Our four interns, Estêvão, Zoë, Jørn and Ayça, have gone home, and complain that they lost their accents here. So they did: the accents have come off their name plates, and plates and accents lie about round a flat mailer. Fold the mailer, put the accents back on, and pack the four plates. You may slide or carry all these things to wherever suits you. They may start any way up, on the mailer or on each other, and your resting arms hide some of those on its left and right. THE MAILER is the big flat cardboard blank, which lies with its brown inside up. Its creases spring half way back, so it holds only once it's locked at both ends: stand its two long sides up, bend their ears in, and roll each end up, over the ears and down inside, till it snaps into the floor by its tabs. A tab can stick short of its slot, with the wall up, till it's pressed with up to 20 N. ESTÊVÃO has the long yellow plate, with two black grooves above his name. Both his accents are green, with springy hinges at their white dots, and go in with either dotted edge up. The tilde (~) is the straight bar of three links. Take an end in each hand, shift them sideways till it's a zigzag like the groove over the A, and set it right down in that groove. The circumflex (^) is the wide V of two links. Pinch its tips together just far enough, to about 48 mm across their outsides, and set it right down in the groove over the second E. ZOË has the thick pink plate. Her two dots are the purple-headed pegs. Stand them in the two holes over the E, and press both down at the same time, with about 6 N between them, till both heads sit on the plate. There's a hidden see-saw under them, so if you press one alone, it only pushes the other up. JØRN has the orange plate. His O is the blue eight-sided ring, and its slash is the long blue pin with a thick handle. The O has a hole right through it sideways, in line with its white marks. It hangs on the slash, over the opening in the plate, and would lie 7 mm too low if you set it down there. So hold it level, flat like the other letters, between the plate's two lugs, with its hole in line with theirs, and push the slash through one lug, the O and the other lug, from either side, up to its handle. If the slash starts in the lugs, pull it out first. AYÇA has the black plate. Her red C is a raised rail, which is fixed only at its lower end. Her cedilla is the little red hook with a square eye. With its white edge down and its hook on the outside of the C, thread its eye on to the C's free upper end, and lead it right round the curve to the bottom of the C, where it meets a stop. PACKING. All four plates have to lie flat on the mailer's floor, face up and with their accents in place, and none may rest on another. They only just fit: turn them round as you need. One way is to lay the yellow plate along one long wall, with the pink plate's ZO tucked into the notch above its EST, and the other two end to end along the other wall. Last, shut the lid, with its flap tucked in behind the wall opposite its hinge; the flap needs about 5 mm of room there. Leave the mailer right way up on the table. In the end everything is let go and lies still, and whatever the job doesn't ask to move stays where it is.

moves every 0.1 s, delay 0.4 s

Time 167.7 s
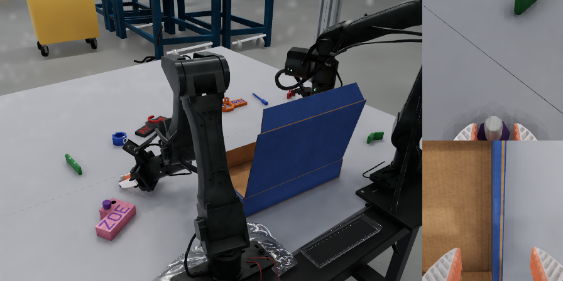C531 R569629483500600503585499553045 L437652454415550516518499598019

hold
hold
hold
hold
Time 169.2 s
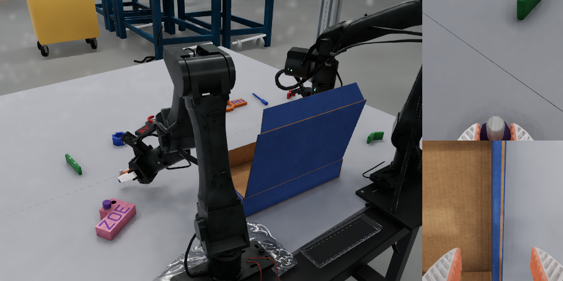C531 R569629483500600503585499553045 L437647453417555512522512597019

L499486507482513496490
L499487506482513495490
L499488507482514495490
L498491506482514495490
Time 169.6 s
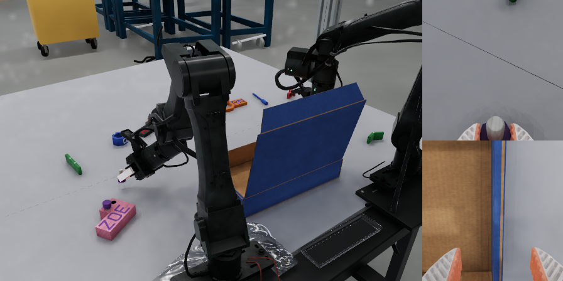C531 R569629483500600503585499553045 L437647452423563506535535587019

L499494505481514494490
L499498503480514493490
L500501503480514492490
L500501502480515491490
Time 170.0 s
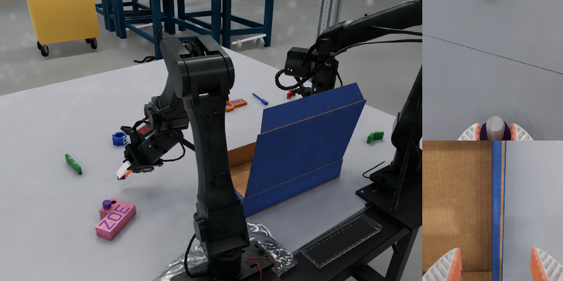C531 R569629483500600503585499553045 L437645453428569501549550572019

L500500503481515491490
L500500503481515490490
L500500503481515490490
L500500503482516489490
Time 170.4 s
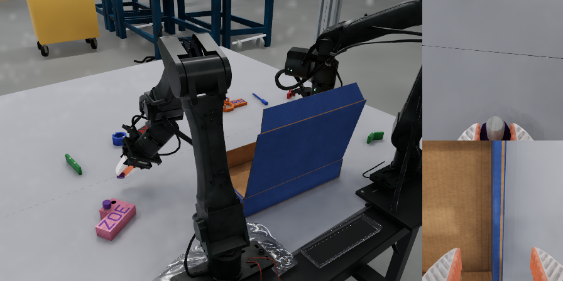C531 R569629483500600503585499553045 L437645452434575494562559551019

L500500503483516489490
L500500503483516488490
L501501503483516488490
L501502502483516487490
